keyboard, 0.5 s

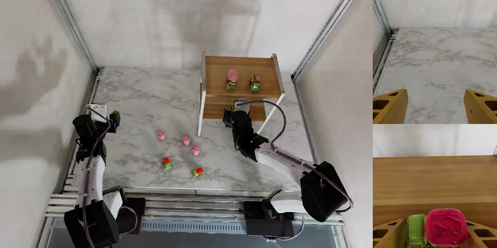R 222 788 501, 5 39 92, 100 1 -6, 47. L -308 766 472, 5 36 93, 100 0 -5, 49. Camera 978, 2 88 48, 100 -2 0

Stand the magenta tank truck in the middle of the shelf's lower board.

R> d1 f20 s8 k3 l2 x11
